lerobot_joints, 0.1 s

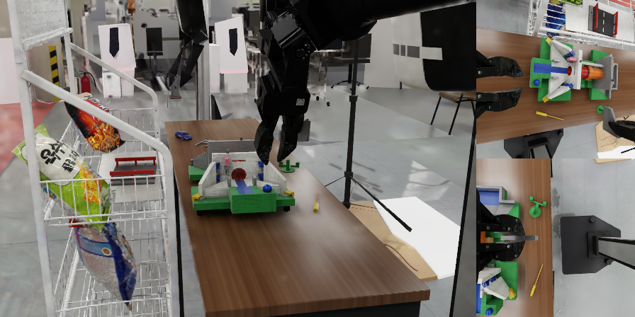R joints 74 -136 -56 -120 7 -13 60, 304 -111 154, -11 7 -99, 5 100 7, 9. L joints -84 57 -95 -108 35 38 -50, 438 151 162, -1 -42 -91, -100 2 0, 19. Camera 698 1046 438, -20 -94 -29, -98 21 0
{"right_j1.pos": 73.7, "right_j2.pos": -136.0, "right_j3.pos": -55.7, "right_j4.pos": -119.9, "right_j5.pos": 7.0, "right_j6.pos": -12.5, "right_j7.pos": 59.9, "right_grip.pos": 9, "left_j1.pos": -84.4, "left_j2.pos": 57.1, "left_j3.pos": -95.2, "left_j4.pos": -108.3, "left_j5.pos": 35.0, "left_j6.pos": 38.5, "left_j7.pos": -50.3, "left_grip.pos": 21}

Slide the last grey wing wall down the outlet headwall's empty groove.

{"right_j1.pos": 73.7, "right_j2.pos": -130.0, "right_j3.pos": -55.1, "right_j4.pos": -125.8, "right_j5.pos": 7.8, "right_j6.pos": -3.5, "right_j7.pos": 58.2, "right_grip.pos": 0, "left_j1.pos": -84.4, "left_j2.pos": 57.1, "left_j3.pos": -95.2, "left_j4.pos": -108.3, "left_j5.pos": 35.0, "left_j6.pos": 38.5, "left_j7.pos": -50.3, "left_grip.pos": 21}
